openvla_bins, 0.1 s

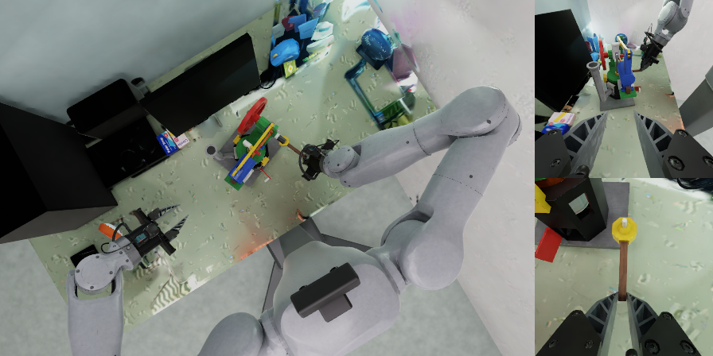R 126 -69 1096, -35 -17 92, 58 -81 7, 9. L -233 94 901, 61 -52 60, 67 74 -3, 34. Camera 1154, 0 -4 -100

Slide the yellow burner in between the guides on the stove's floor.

137 137 126 127 133 132 0 128 128 128 128 128 128 108
